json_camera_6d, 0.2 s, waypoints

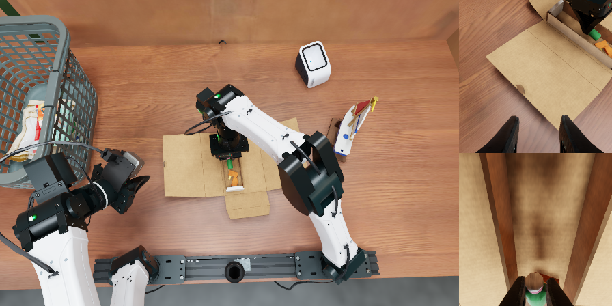R -1 17 784, 1 53 85, 99 -12 6, 15. L -211 54 619, 44 -29 85, 78 59 -20, 27. Camera 793, 0 -33 -95
{"right": {"position": [-0.001, 0.017, 0.784], "rotation": [-0.131, -0.842, 0.524, 0.991, -0.118, 0.058], "gripper": 0.015}, "left": {"position": [-0.211, 0.054, 0.619], "rotation": [0.443, -0.752, -0.488, 0.782, 0.590, -0.201], "gripper": 0.027}}

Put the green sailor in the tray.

{"right": {"position": [0.006, 0.021, 0.789], "rotation": [-0.120, -0.832, 0.542, 0.993, -0.113, 0.045], "gripper": 0.011}, "left": {"position": [-0.211, 0.054, 0.619], "rotation": [0.443, -0.753, -0.487, 0.781, 0.591, -0.202], "gripper": 0.028}}
